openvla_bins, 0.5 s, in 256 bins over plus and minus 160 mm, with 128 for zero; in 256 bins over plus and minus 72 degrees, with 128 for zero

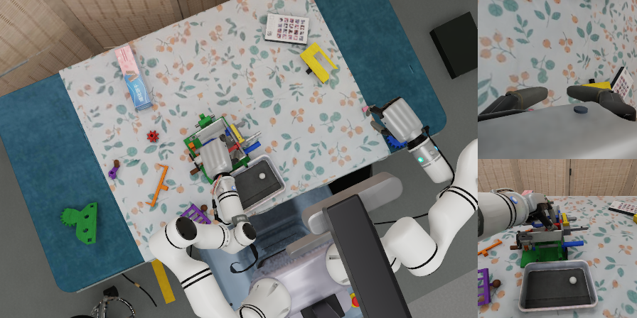R 380 -117 1204, -56 -8 82, -50 -76 -42, 21, tips -11 75 129, -10 120 136, -17 87 82, -34 86 77, -53 91 74. L -16 -34 1271, 48 -24 84, -53 -84 7, 21, tips -5 72 133, -4 118 140, 7 85 85, 25 87 81, 44 93 78. Camera 1385, 0 -11 -99

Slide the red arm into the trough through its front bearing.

85 126 135 141 138 109 68 128 128 128 128 128 128 128 128 128 128 128 128 128 128 128 118 133 110 128 128 128 69 128 128 128 128 128 128 128 128 128 128 128 128 128 128 128
